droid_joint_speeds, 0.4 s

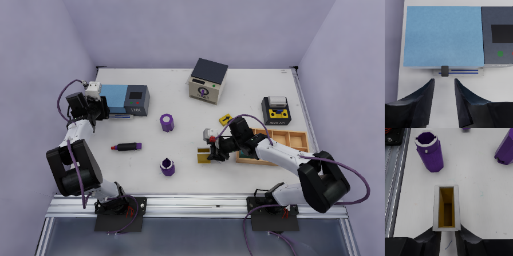R joints 34 77 36 -8 -44 -37, 190 -52 79, -1 84 -54, 100 -2 -5, 24. L joints 23 86 50 -1 19 14, 392 412 112, 82 -1 -58, -2 -100 -1, 35. Camera -150 10 957, 47 1 -88, 0 -100 -1

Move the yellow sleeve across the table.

[-0.04, 0.33, 0.23, 0.07, -0.04, -0.06, 1.00, 0.00, 0.00, 0.00, 0.00, 0.00, 0.00, 0.58]
